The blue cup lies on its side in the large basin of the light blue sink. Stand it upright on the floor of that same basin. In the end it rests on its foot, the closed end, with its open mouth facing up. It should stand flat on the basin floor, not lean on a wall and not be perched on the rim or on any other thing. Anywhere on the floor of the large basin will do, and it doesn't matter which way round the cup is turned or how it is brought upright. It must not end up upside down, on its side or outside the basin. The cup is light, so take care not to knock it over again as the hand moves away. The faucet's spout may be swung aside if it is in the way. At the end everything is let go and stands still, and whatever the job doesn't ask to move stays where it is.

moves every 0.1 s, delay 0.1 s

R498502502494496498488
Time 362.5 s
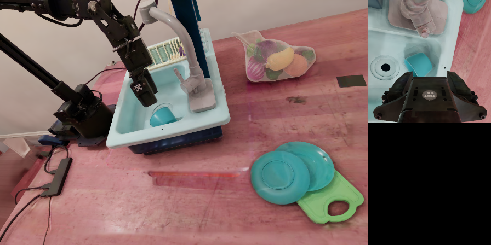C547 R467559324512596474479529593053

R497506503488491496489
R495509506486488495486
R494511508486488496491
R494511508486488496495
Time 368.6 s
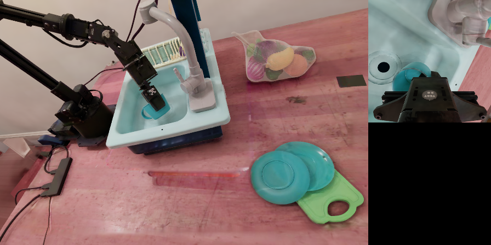C547 R466570329528589463451546574006

R498508505513505510494
R498508504514504509494
R498509503514504509494
R498509503513504510494
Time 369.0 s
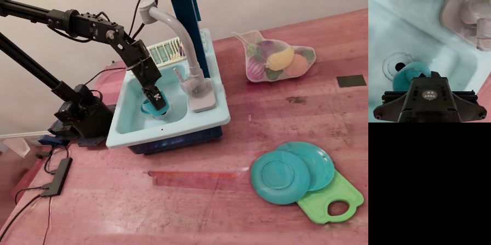C547 R465573333512598483449520584006

R498510502513505510494
R498510502514505510494
R498510501514504510494
R498511500512504510494
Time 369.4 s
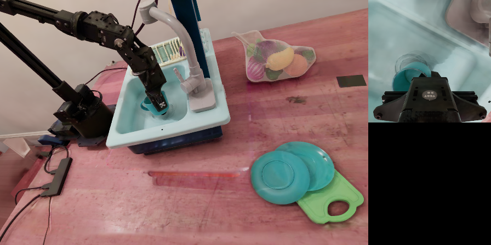C547 R464576335497600503452496588006

R499508499507503507494
R499508498503502503494
R499508498
R499509498
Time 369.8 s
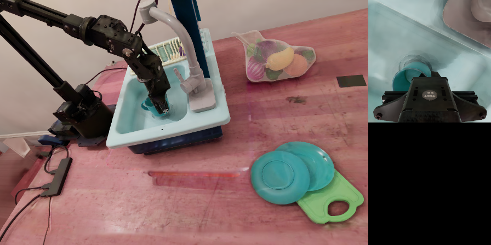C547 R464578335490599510454487588006

R499510499
R499508499
R498506499
R498504500
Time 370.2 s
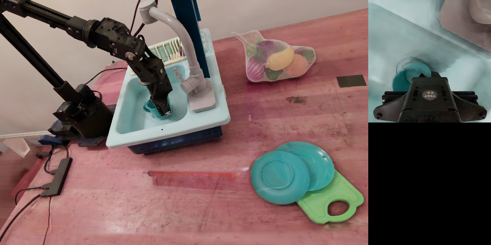C547 R464579335491599509454488588006

R498504500
R498504499
R498504499
R498503500
R498503500
hold
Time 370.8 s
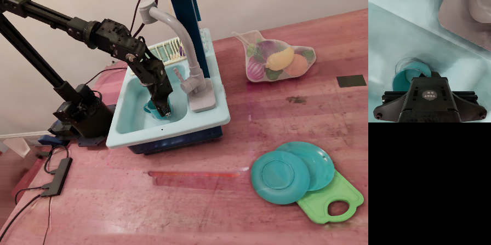C547 R464580335491599510455488588006

R499501500500500500514
R500501500500500500514
R499501500500500500511
hold
hold
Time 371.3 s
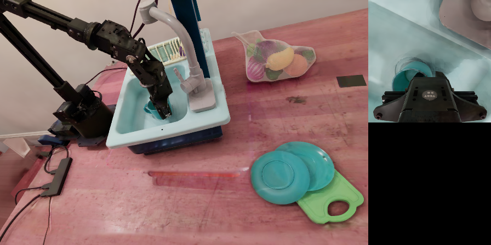C547 R464581335491599510455487588019

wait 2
R501492500
R501485500
R500471500500500500508
R501459499499500499508
R496455501499500498530
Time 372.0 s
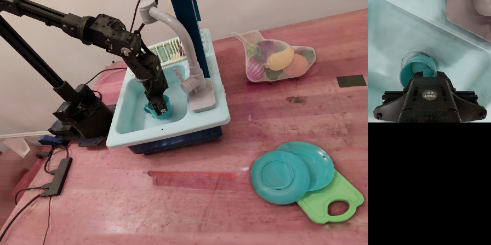C547 R462572335489599511454485588026

R489456502499500498526
R484461503499501498514
R481464504
R488478502
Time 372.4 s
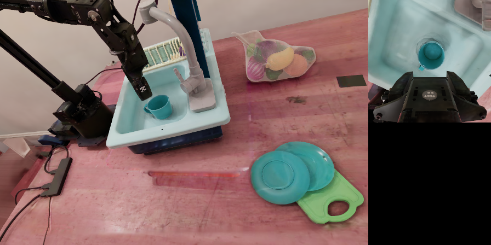C547 R456558337488599511454485587052

R498490500
R500496499
R500497499
R500497499
R501497499
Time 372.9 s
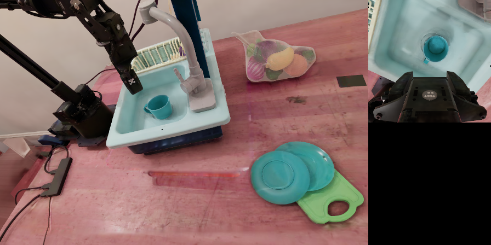C547 R455556337491599511454486588052

R501498499
hold
hold
hold
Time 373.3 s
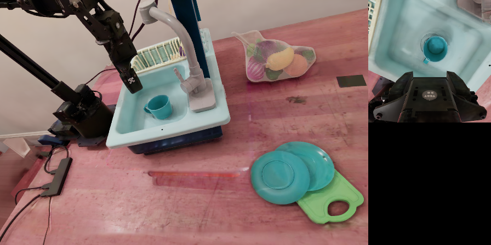C547 R455555337491599511454486588052

hold
hold
hold
hold
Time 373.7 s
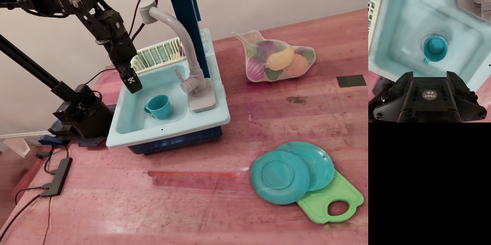C547 R455555337491599511454486588052

hold
hold
hold
hold
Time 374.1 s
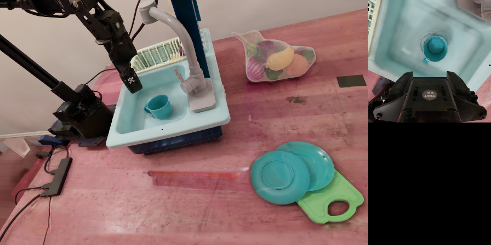C547 R455555337491599511454486588052

hold
hold
hold
hold
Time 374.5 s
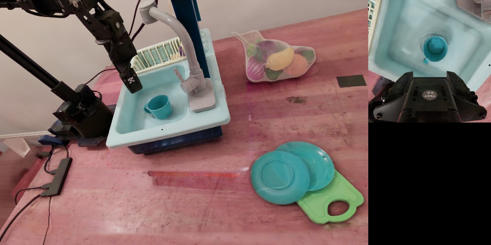C547 R455555337491599511454486588052

done
